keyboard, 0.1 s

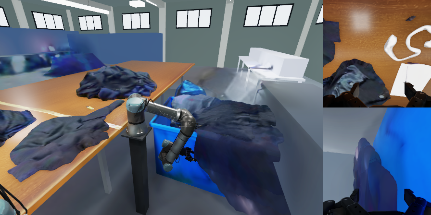R 306 962 1086, 91 40 -11, 12 0 99, 88. L -803 198 305, -42 89 17, -34 1 -94, 88. Camera 600, 0 40 91, 100 0 0

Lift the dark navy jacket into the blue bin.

R> d11 f2 s5 l1
